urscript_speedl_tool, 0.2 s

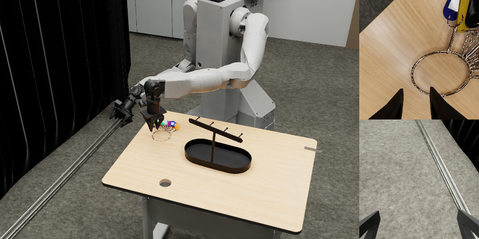R -363 1412 2144, -58 61 -55, -75 -14 64, 89. L -117 1144 1683, -1 100 0, 85 1 53, 30. Base. Camera 1197, 0 55 84, 100 0 0

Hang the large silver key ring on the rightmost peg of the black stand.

speedl(in_tool([0.000, 0.000, 0.000, 0.00, 0.00, 0.00]), a=5) # right
rq_move(2) # right
speedl(in_tool([-0.010, -0.006, 0.007, 0.00, 0.00, 0.02]), a=5) # left
rq_move(168) # left
set_base([0.002, -0.001, 0.00])
